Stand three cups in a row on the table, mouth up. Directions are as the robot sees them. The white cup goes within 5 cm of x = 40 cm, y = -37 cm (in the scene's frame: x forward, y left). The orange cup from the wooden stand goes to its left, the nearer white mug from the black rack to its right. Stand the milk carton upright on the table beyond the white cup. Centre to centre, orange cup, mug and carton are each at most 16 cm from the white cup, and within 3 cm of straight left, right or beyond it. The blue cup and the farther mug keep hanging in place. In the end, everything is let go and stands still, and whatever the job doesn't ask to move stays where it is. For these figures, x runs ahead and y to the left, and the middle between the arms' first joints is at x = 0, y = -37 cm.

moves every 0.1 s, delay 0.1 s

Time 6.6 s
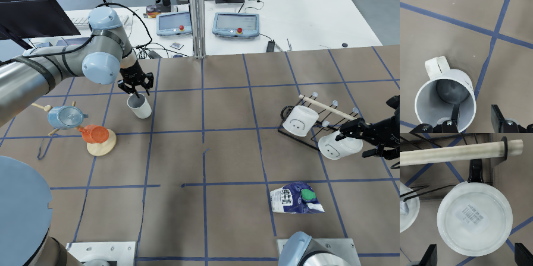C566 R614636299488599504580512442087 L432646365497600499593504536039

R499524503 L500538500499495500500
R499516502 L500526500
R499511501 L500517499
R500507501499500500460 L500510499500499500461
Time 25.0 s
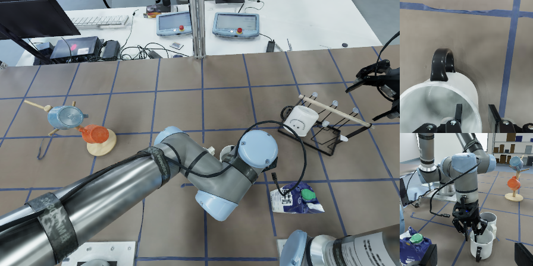C566 R592590311412533465463500593087 L524658286498600508510508401037

L501468500
L501453501
L493447502501500501500
L486445504502499503500
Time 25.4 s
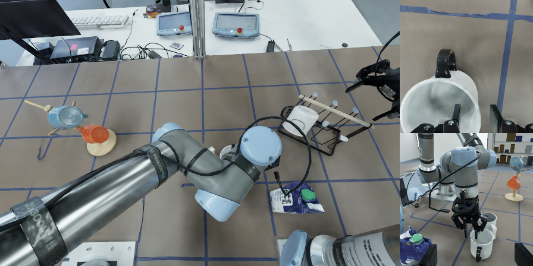C566 R592590311412533465463500593087 L525650286498600508510508401037

L465456508504498507506
L447467513506497511506
L426477517508495516512
L410484520510494520512
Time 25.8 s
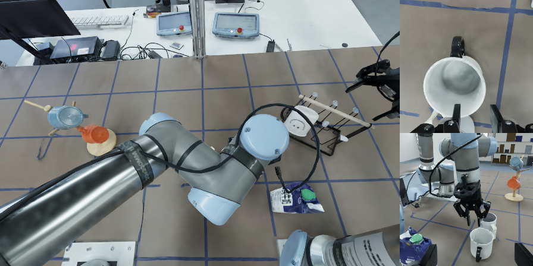C566 R592590311412533465463500593087 L516640288492599512511513401042

L400488522511493522514
L394489523511493523512
L391489524511493524513
L389489524511493525512
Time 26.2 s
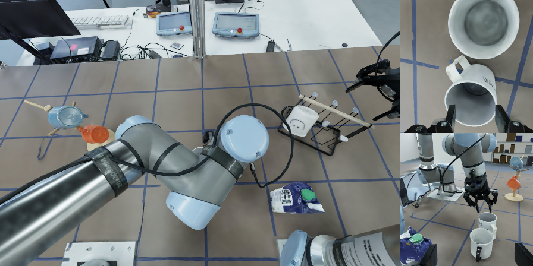C566 R592590311412533465463500593087 L492637294473594520514524404054

L389489524512492525513
L389489524512492525511
L389488524512492525513
L389488524512492525512
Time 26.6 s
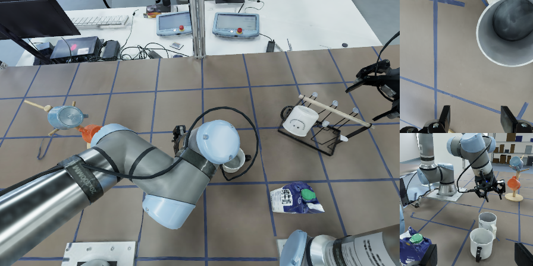C566 R592590311412533465463500593087 L465635300453584526514536408066

L389488524512492525513
L389488523512493525512
L393488522511493524512
L397489521511493523511
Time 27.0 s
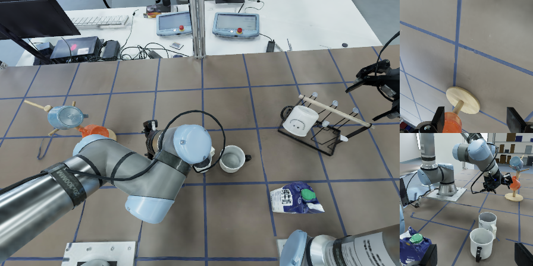C566 R592590311412533465463500593087 L439632306435570530510548413078

L410490518509494520509
L421492515508494518508
L440494510506496514505
L455496507504497510500
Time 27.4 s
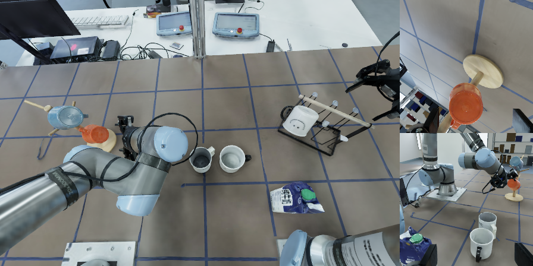C566 R592590311412533465463500593087 L418629311423555532506556417086

L471498504502498506500
L483499502501499504500
L491500501
L495501500
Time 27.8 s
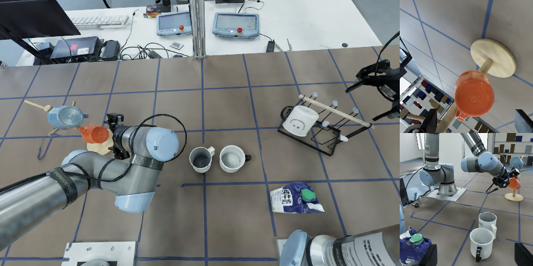C566 R592590311412533465463500593087 L411629312420551532504558418087

L497501500
L498501500
hold
hold
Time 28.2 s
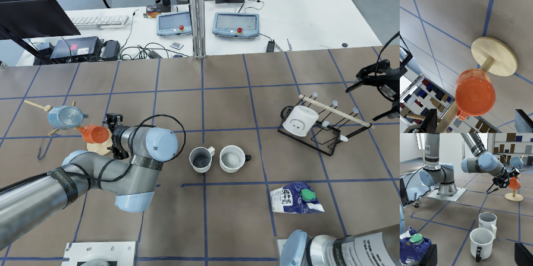C566 R592590311412533465463500593087 L411629312419550532504558418087

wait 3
L495504501500499499500
L489508503
L477517507500498499500
L466524511500497499500
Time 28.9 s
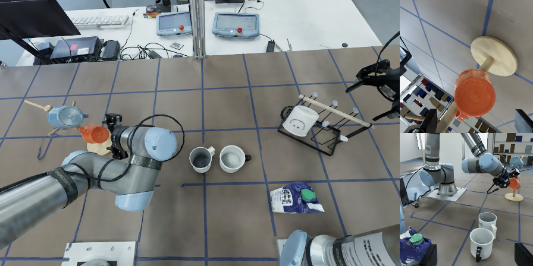C566 R592590311412533465463500593087 L409630312419550531505558418087

L460527513
L458528514
L463524512
L469520510
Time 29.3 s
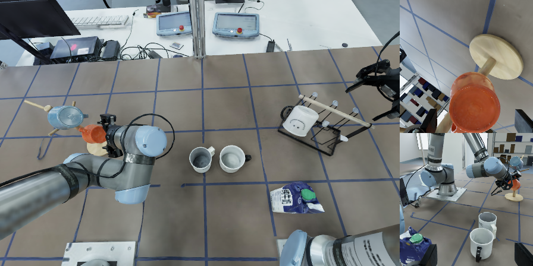C566 R592590311412533465463500593087 L399636315419551529507558419087

L479513507
L487508505
L493505503500500500460
L497503502500500500460
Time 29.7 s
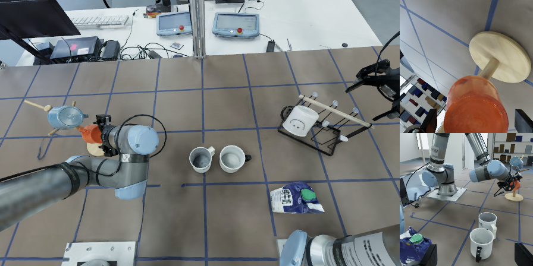C566 R592590311412533465463500593087 L394639317419551529507558419087

L498502501500500500460
hold
L503496499500500500460
L507491498500500500460
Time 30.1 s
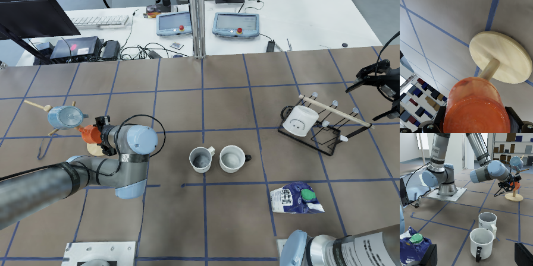C566 R592590311412533465463500593087 L394640317419551529507558419069

L519483493500500500460
L531476490500500500460
L539471487
L544469485
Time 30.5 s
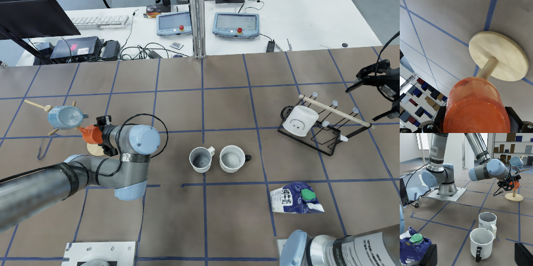C566 R592590311412533465463500593087 L399636315419551529507557418069

L538473486
L532477488
L521484492
L513489495
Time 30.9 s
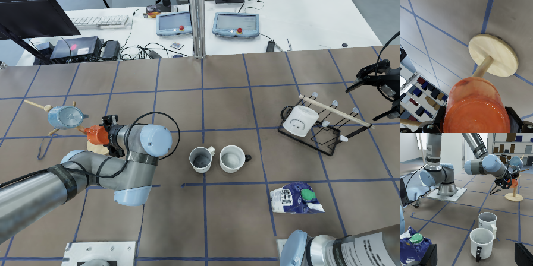C566 R592590311412533465463500593087 L407631312419551529507557418069

L507493498
L504495499
L502497500
L502497500
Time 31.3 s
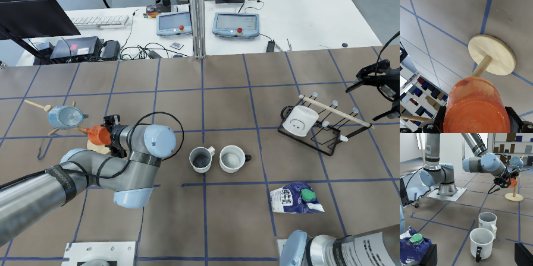C566 R592590311412533465463500593087 L409630312419551529507557418069

L501498500
L501498500
hold
hold
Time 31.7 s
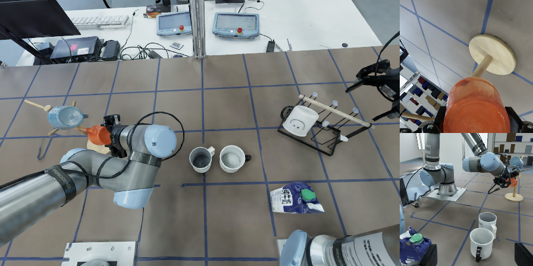C566 R592590311412533465463500593087 L409629312419551529507557418069

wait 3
L505497498
L511494496500500499490
L526487493502502492490
L540481490503503486490
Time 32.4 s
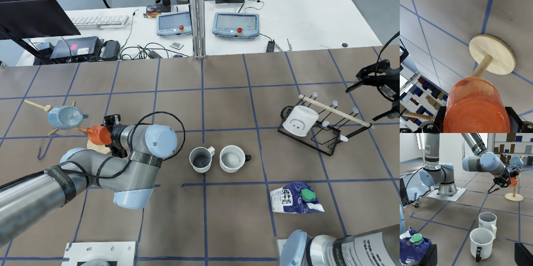C566 R592590311412533465463500593087 L411628311419551529507558418069

L558477488506506471490
L572473487508509458490
L581471486510512447490
L586469486512514440490
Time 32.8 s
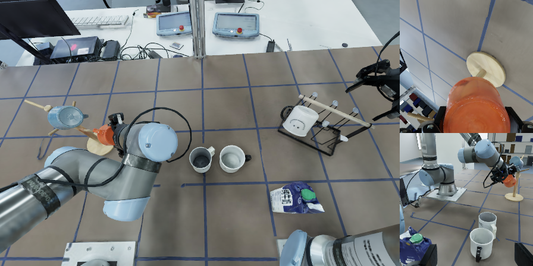C566 R592590311412533465463500593087 L425623308436568536518559421069

R494500499 L587468486512515437490
R488501498499499501500 L587467487513515435490
R471502495498499504492 L586466487513515434490
R456502493497498507492 L585466487514515434490
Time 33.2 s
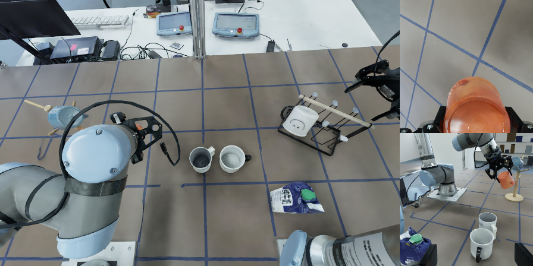C566 R590590311412532465463500593087 L445616305484586549539551424069

R435504490495498510483 L584465487514515434490
R420505487494497513483 L583464487514515434490
R408506485493497514479 L580463486514515435490
R401506484493497515483 L578463485513515437490
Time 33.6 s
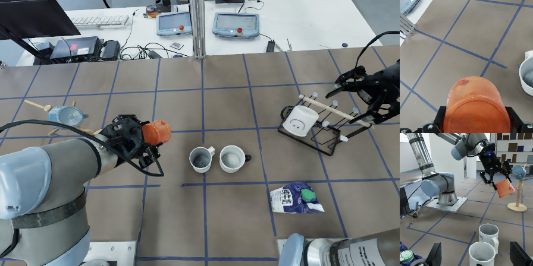C566 R575591309410523462461500592074 L466608303536573557554534423069

R397507483493497516479 L571466485512513443490
R395507483493496516483 L564469485510512450490
R399507483493496516480 L556474485509511457490
R403507483493497515484 L551477485507510462490
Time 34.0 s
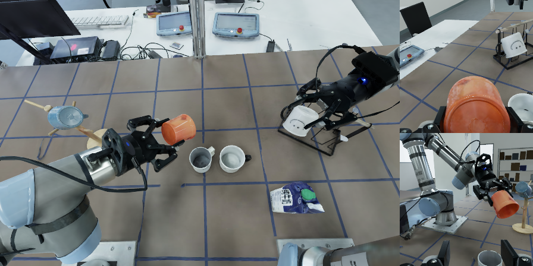C566 R550593305410509458458500591056 L483600301570542558558515420069

R415507485494497513484 L546481486506509467490
R426506487494498511488 L544483486505508470490
R444505490496498508491 L536487488504507476490
R458504493496499506494 L530490490504505481490
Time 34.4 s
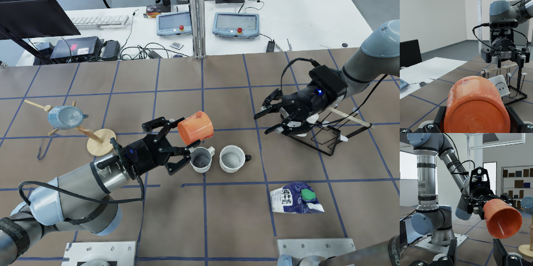C566 R530594301410497456456500590042 L494595299582518555555504417069

R474502496498499504500 L520494493502504487490
R484502498498500503500 L512497495501502492490
R492501499 L507499497501502496490
R496501499 L503500498
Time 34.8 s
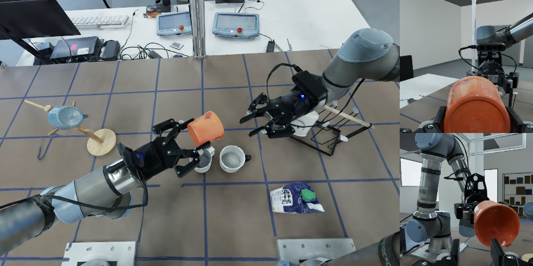C566 R524595300411493455455500590039 L498593297584508553553500415069

R498500499 L502500499
hold
hold
hold
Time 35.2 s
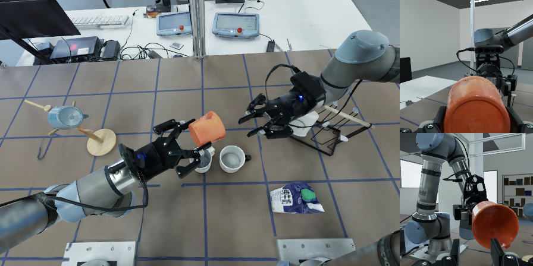C566 R523595300411493456456500590039 L499593297585507552552500415069

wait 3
R494499498
R487499495
R473497489
R461495483
R454494479
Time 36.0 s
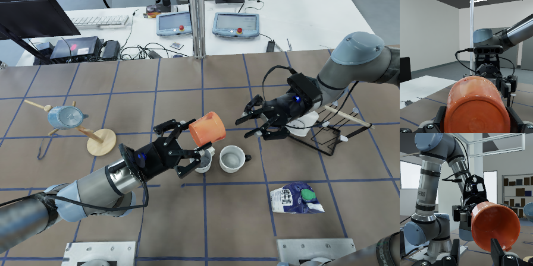C566 R519595299411492456456501590039 L499593297585507552552500415069

R451494477
R457495479
R465495482
R476496488
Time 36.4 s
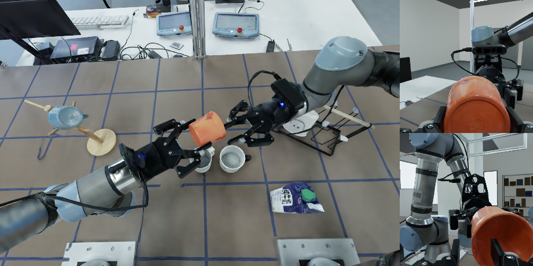C566 R508594294411492456456501590039 L499593297585507552552500415069

R485497492
R492498495501500500460
R495498497501500500460
R497499498501500500460
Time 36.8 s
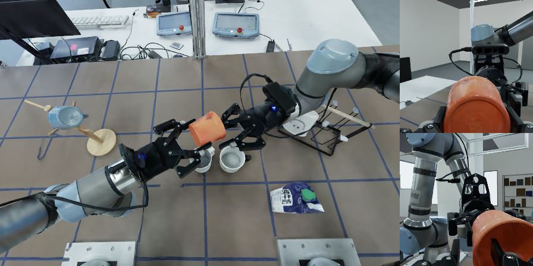C566 R505593292411492456456501590039 L499593297585507552552500415069

R499499499
R499499499500500500470
R500499500500500500484
R500500501500500500494
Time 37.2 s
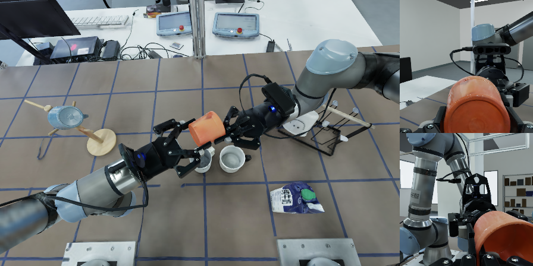C566 R504593291411492456456500590005 L499593297585507553553501415069

R500500501500500500495
R500500501500500500495 L500500499499500500519
L500500499499500500519
L494500495499500500519
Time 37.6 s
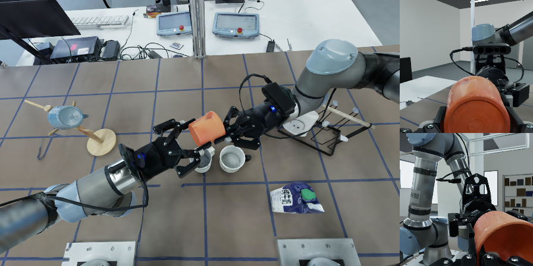C566 R504593291411492456455500590005 L499593297585507553553500415069

L488499491500500500519
L473499486499500501517
L461499482
R498501505501500497495 L457503490497500505500
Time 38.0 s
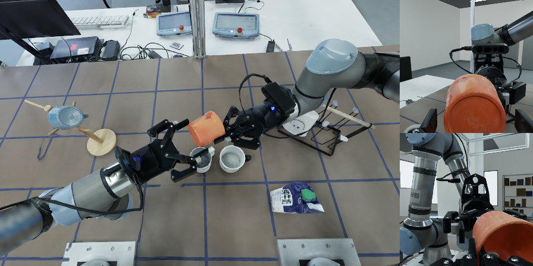C566 R504593292411493456456500590005 L495593294585508552553500415087

R495503509503500494495 L458506499495500508500
R487507521507501487495 L462509509493500511500
R480511531511501480495 L466511515492500513500
R474515538515502474495 L468512519491500514500
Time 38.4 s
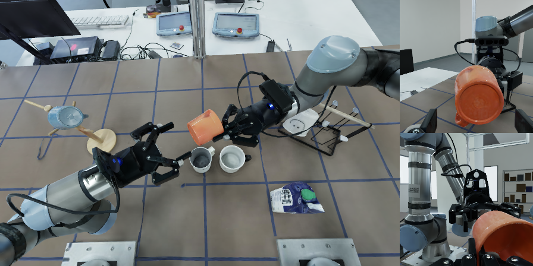C566 R502594295410500456456500590005 L485594295584516552553500415087

R469518542517502469495 L468512521491500515500
R467521542519502467495 L466512522490500517500
R465523540520503465495 L462511523489500519500
R462530534522503461495 L454509522487500522500
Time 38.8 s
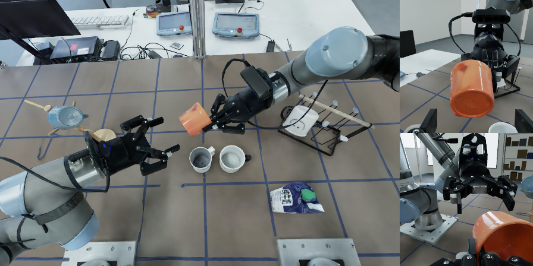C566 R495600304414530458456499590005 L477597300581531550553500415087

R459537528524504457495 L447507522485501524500
R454550516527504452495 L432500517482501529500
R450560505530505448495 L419493513480501532500
R450568487531505447495 L407481501479501534500
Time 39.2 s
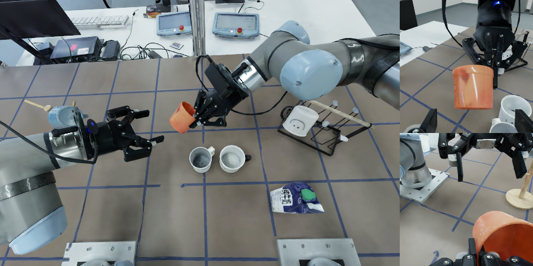C566 R485610309433567468455498589005 L463599307571553545553500415087

R451573472532505448495 L400471490479501534500
R455575457530505452495 L398460477480501532500
R459576446528504455495 L399452467481501529500
R466578445523503462495 L403448462483501527500
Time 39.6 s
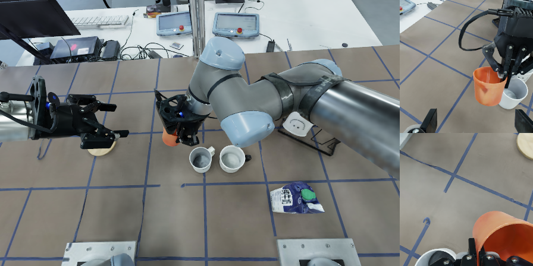C566 R473628301468594490456495590005 L439592305553578534553501415087

R472580447520503468495 L407447460484501525500
R481577460514502478495 L419451463486501521500
R488574472510501485495 L429457467488500518500
R493561483506501492495 L446467475491500514500
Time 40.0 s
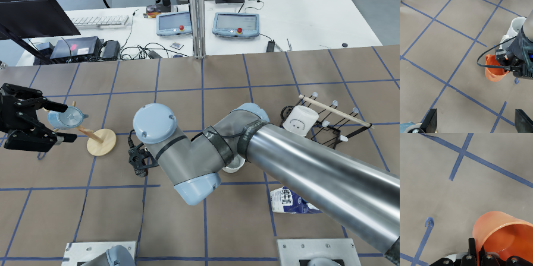C566 R467647289492600505456492589005 L418580296536590523553500415087

R497550491503500495495 L459475481493500510500
R499538495 L474484488496500507500
R500530497 L484491493497500504500
R501520498 L491495496
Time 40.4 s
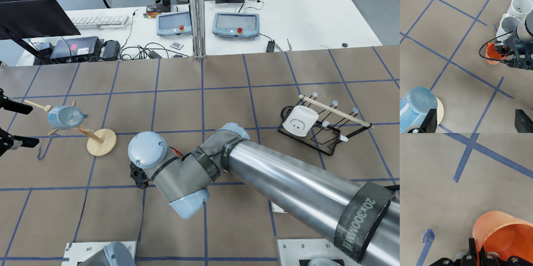C566 R466658287496600508456491589005 L409574292529594518553500415087

R501513499 L496498498
R501508499 L498499499
R501505499
R501503499
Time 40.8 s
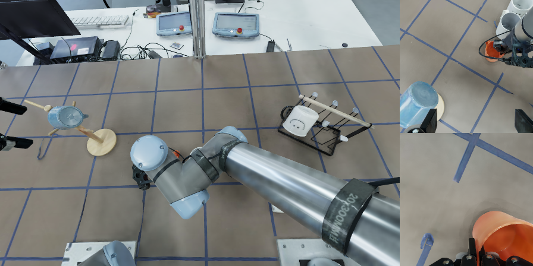C566 R466661287496600508455491589005 L408574291528594517553500415087

R501502499
hold
hold
hold
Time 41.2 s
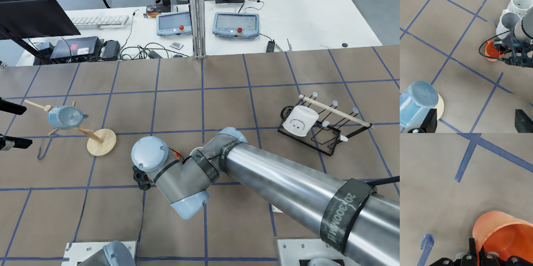C566 R466662287496600508456491589005 L407574291528595517553500415088

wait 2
R499499500500500501532
R499498500500500500532
R499498500500500500532
R499498501500500500532
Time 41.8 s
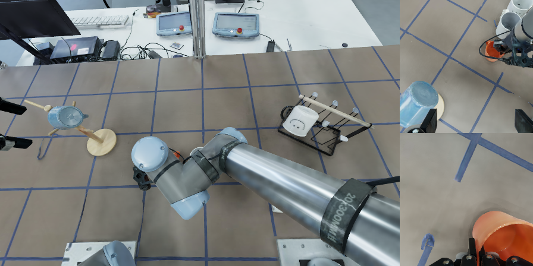C566 R466662287496600508456491589012 L408574291528594517553500415088

R499492501500500500524
R500486501500500500510
R500468500
R500452500
